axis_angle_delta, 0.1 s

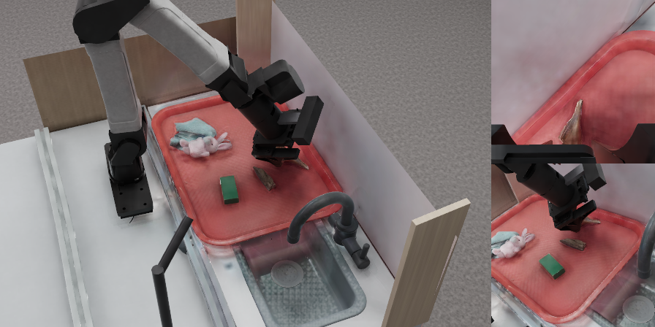R 312 -27 31, 55 -5 -83, -57 -75 -33, 54. Camera -11 -872 904, 20 68 -71, 96 -28 0

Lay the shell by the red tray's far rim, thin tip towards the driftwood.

position: 0.4 0.0 0.3; rotation: -0.38 -0.88 0.27 0.7; gripper: 5.3
